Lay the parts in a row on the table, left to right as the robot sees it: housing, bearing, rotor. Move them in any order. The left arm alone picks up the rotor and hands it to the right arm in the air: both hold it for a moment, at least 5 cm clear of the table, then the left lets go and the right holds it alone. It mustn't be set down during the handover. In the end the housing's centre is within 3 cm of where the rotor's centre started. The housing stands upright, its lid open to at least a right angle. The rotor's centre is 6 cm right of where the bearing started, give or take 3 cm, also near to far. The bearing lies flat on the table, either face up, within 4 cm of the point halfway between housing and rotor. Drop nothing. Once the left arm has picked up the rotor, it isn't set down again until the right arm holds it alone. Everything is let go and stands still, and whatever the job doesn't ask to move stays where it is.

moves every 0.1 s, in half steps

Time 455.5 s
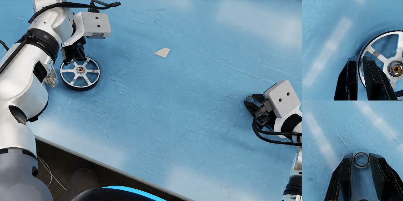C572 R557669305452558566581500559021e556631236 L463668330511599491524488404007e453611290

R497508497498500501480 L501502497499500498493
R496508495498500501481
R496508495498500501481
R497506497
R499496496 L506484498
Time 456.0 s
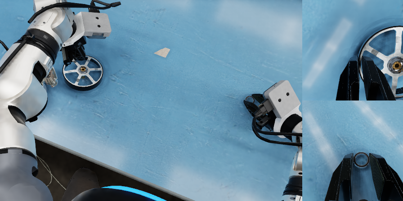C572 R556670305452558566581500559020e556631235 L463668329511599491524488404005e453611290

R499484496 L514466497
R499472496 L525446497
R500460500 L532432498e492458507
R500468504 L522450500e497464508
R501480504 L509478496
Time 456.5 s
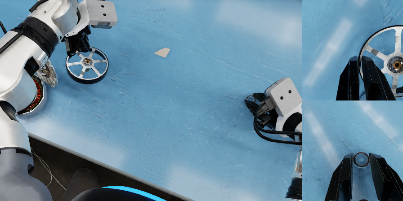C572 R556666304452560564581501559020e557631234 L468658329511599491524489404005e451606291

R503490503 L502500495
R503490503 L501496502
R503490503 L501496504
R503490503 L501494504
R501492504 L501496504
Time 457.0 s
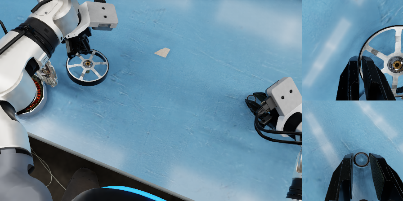C572 R556665305452559565581501559020e558631234 L468658329511599490524488404005e451605291

R501494502 L501496502
hold
hold
hold
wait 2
R475500503
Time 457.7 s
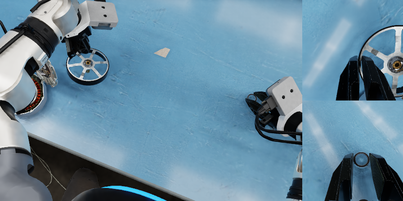C572 R556664305452559565581501559020e557631234 L468658329511599491524488404005e451605291

R450502505
R411504510
R384506512
R372506513
R371506511
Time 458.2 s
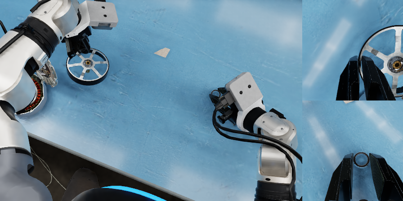C572 R534664308450557565581502559020e550637234 L468658329511599491524488404005e451605291

R387508509
R402508507
R431516504 Le503488503
R447522502 Le503488503
R471528499
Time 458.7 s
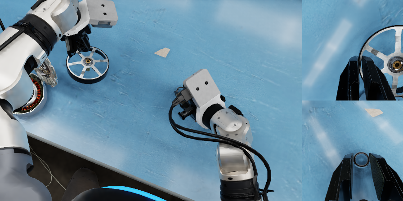C572 R518666309452558566581501559020e541640236 L468657329511599491524489404005e451604291

R484532498 L499508496
R490524497
R493514499
R490508497499498498514
R490506497499498498512
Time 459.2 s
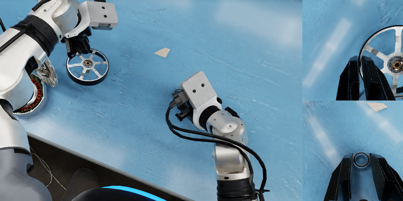C572 R517669309452559566581501558026e540640236 L468658329511599490524488404005e451604291

R490506497499498498509
R490506497
R493504499
R497504497
hold
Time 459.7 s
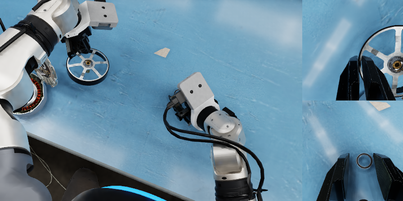C572 R516670309452559565581501559031e540640236 L468658329511599491524488404005e451604291

hold
R499474496500498500500 L517494500504504499496
R500448494501496497500 L533488497505508496496
R492430486498474484500 L564478492509514490496
R484428483494454470500 L582472491514516486496
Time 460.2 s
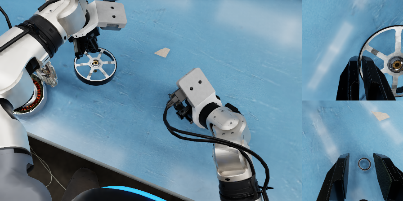C572 R516661308450562560575496566031e543637239 L474656328514599494518491402005e452603291

R474426474490440463483 L598468487517520483496
R468426468487438462483 L602464487517520483496
R469426465486438460490 L606464485517522483496
R471430464484438461500 L606462485517522483496
R476442467486446465500 L599464488517520484496
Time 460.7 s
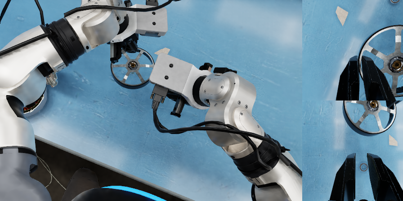C572 R509643303450581531531483593014e551619253 L496649325525597502502502400005e456602292

R483450473485452469500 L595466490517520484496
R492470486491472482500 L572472493514514486496
R501486497495490493500 L554478496511510489496
R504494500 L528484500506504493496
R504490505e506486500 L515490500503504497496
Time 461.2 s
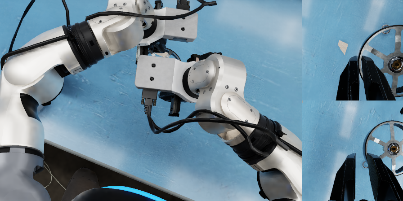C572 R507639299456588518512486598014e551610258 L509646324532595506493509401005e462602293

R504490505e506486500 L503492503
R503490507 L503494503
R502492506 L504494500
R503492507 L503494503
R502494506 L503496501
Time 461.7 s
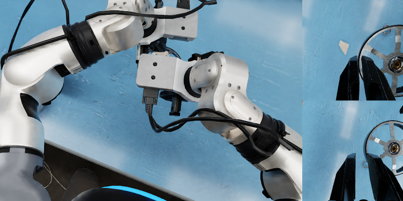C572 R507639300455587519513486598014e551609258 L509645324532594507493509401005e462602293

R501496504 L503496501
hold
hold
hold
hold
R495516509500500504500
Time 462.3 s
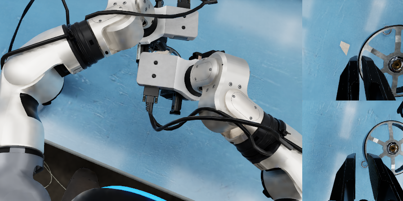C572 R508638300455587519514485598014e551609258 L509645324533594507493510401005e462602293

R490530517501498508500
R488534518501498508500
R488530513
R488524507
R488524503
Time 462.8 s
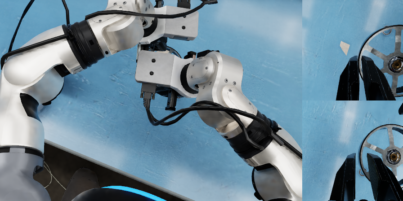C572 R505644303451585520515486598014e549612258 L509645324533594507493510401005e462602293

R494518500
R496512500
R497508499
R497506497
R499506496
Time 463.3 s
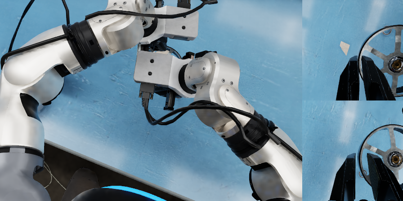C572 R505645304451585520515486598014e549613258 L509645324533594507493510401005e462602293

R499506496
R497504497
R497502497
hold
hold
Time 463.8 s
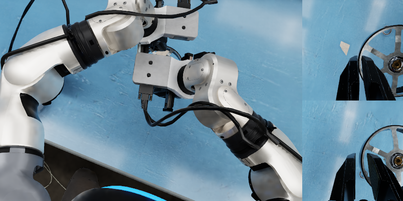C572 R504645303451585519514486598014e549613258 L509645324533594507493510401005e462602293

hold
hold
R500500500500500500486
R500500500500498500486
R500500500500498500494
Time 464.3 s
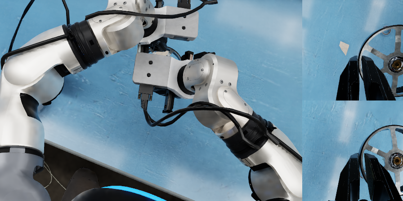C572 R504645304451585520514485598007e549613258 L509645324533594507493510401005e462602293

R500500500500498500494
R500500500500500500494
hold
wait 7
L500500500500500500514
L500500500500500500508
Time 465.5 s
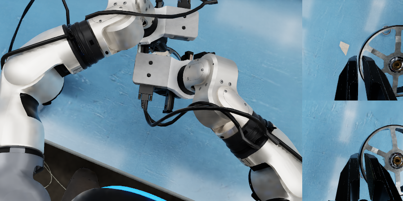C572 R504646303451585519514486598007e549613258 L509645324533594507493510401010e462602293

L500500500500500500505
hold
hold
hold
L495484498
L490466497
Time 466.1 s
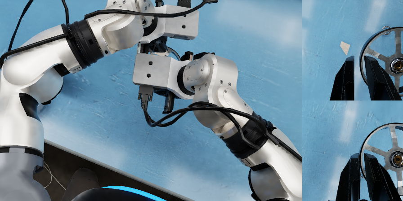C572 R504646303451585519514486598007e549614258 L509643324533594507492511401013e461601293

L481454501496492495500
L474456504491488488500
R525500492503506501495 L473470507483476474500
R551502482506512504495 L478482509478468466500
R590514477511524506495 L467492498483466468500
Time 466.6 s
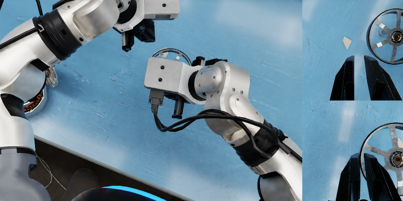C572 R511647301452584523520485597007e553615253 L503636326545589506508502400013e454600292

R608520474516532509495 L454492488494468474500
R621522475518532508495 L432492465501472482507
R621518479520530507495 L425490446504476483507
R621518484520528507495 L416486437507480484500
R623520485520528507495 L419482433507484484500
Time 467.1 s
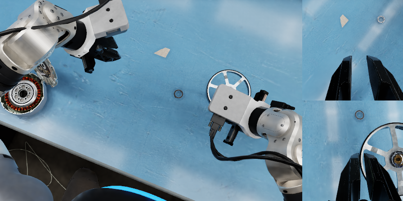C572 R539655294457579543545478587007e565622232 L485638317552584515530498405019e435607281

R626520486520530507495 L419480433509486486500
R630520485520532507495 L420478435510486487500
R605514488517526506495 L417482438512482487500
R583510493515520505495 L415484444514480486500
R544502497510510503495 L412494451517478484500e461518359
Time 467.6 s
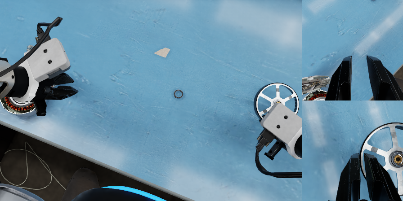C572 R561660291464572559561471574007e567623220 L465640301557579524545495411019e420613257

R523500497505506502495 L406502460518474486500e480516353
R507498497 L411520471516470491500
R505500496 L415536480511466496500
R505502496 L425558491501460504500
R505502496 L430574498493452509500
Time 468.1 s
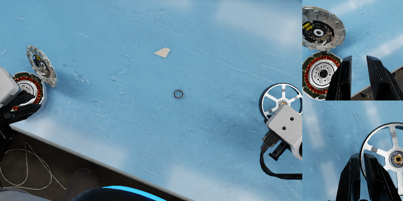C572 R562660291464571561562470572007e567623219 L448646297552572546567499426019e420618233

R503502497 L449572503489458511500
L462568502487464510500
L477546496488478507500
L487530488489490504500
L491516484491496504500
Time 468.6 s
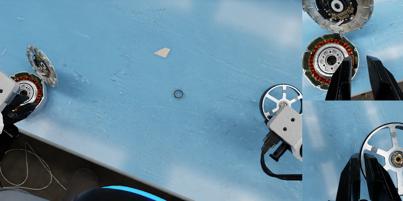C572 R562660291464571561563470572007e567623219 L443654300540575553580499440019e422622233

L494512485493498503500
L494510485493498503500
L497510486494500502500
L497508488
L499504492
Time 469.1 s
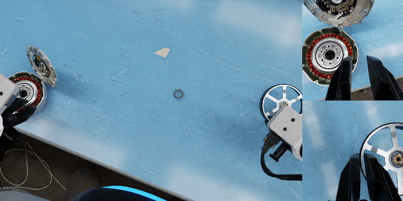C572 R562660291464571561563470572007e567623219 L442656298539577551580498441019e422622232

hold
hold
hold
hold
R501516502492502507495 L500518506
R503534501486504514495 L502538510
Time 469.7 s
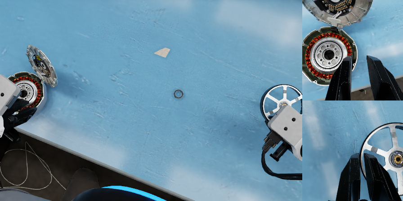C572 R563661291463571560564473572007e567623219 L442657298539577551580499440019e422622232

R500538500487502512495 L503542512
R497532497494500507495 L504534509
R496522500 L506522510
R496520501 L508520510
R497516499 L505512507
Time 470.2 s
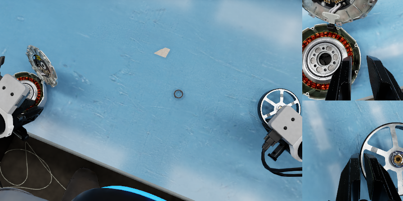C572 R563667291461571558567478571006e565625221 L443663300539577551580499440019e424625234

R497508499 L501508504
R496504500499498498514 L499506498497500499481
R496504500497498499508 L499506498497500499481
R496504500497498499505 L500506496496500500492
R495504498 L499504498
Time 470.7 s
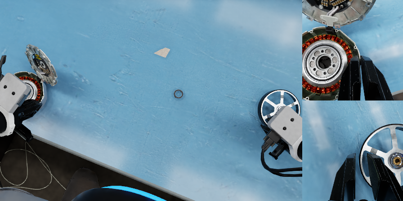C572 R563667291461572558566478572014e565625221 L444663301540576551580499440003e424625234

R496502500 L499504498
L499504498
R501484493 L499496498
R505470485 L499486498
R514450475 L499478498
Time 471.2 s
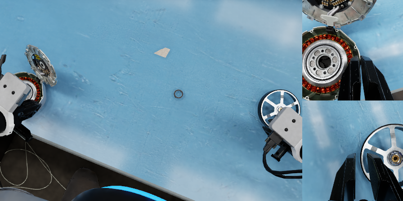C572 R564665289461573556565478573014e566623220 L443663300538578550580498441003e423625235

R518440469 L500470500
R519440471501500504531 L504464505
R516446476503500503531 L504460509506502500499
R509466486503502503519 L506470509506502500499
R506482493 L504480509506502500499
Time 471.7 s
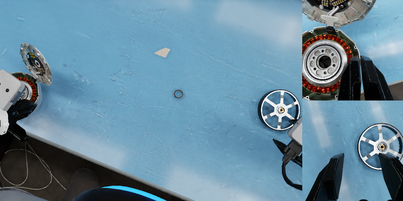C572 R567655284461572557565478573045e569618214 L443659299538579549581497442003e422623235

R502494499 L506486509506504498499
R504498499 L504488509506504500499
R504498499 L504488509506502500499
R504498499 L502488510506502500499
L503490507
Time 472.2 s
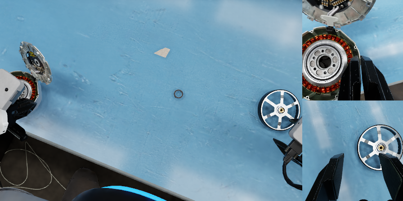C572 R567654284461572557565478572045e569618214 L443658300538578549581497441003e422623235

L504492505
L503496503
L503498501
hold
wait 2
L520500507500508500499
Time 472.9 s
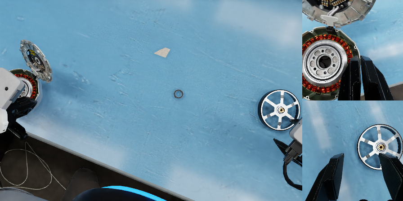C572 R567654284461572558566478572045e569618214 L443657301539577550580498440003e422623236

L541500516500516500499
L572502523498526501499
L588506525496530501499
L598508525494534502499
L598510523494534502499
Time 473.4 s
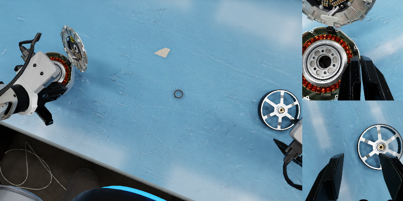C572 R567654284461572558566478572045e569618214 L461655308550576542565500424003e423625249

L578526516493528503499
L558540511492522501499
L529544503494512502499
L510534504
L501526504
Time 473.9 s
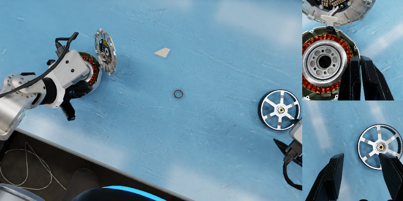C572 R567654284461572558566478572045e569618214 L471661309554577533554497416003e426626257

L500520504
L500512504
L500506504
L499506503498498501514
L498506501498498501510
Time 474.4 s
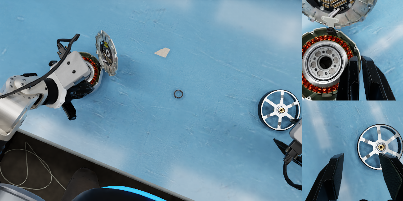C572 R567654284461572558566478572045e569618214 L471662310555576534554499416009e426627257

L498506501498498501506
L497508497
L497508497
L497506497
L490490491
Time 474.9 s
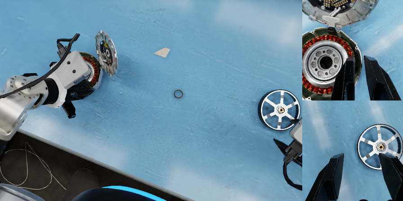C572 R567654284461572558566478572045e569618214 L471663310554577534555499416012e426627256

L484474487
L482450477
L488436470
L491436467501502497533
L493438466501502497533
